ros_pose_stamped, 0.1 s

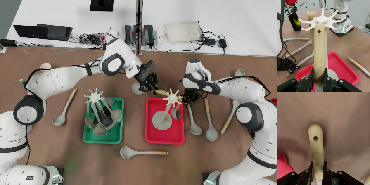R 517 -381 20, -49 -9 -87, 17 -99 0, 21. L 457 -108 354, -42 -64 -64, -82 57 -4, 20. Camera 25 -16 1267, 42 0 -91, 4 -100 2
right_pose: {position: {x: 0.5172, y: -0.3810, z: 0.0203}, orientation: {x: 0.962, y: 0.082, z: -0.258, w: 0.024}}
right_gripper: {position: 0.0209}
left_pose: {position: {x: 0.4570, y: -0.1081, z: 0.3539}, orientation: {x: 0.414, y: -0.806, z: 0.211, w: 0.367}}
left_gripper: {position: 0.0204}

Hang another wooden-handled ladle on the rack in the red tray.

right_gripper: {position: 0.0005}
left_pose: {position: {x: 0.4577, y: -0.1109, z: 0.3507}, orientation: {x: 0.417, y: -0.804, z: 0.219, w: 0.364}}
left_gripper: {position: 0.0003}
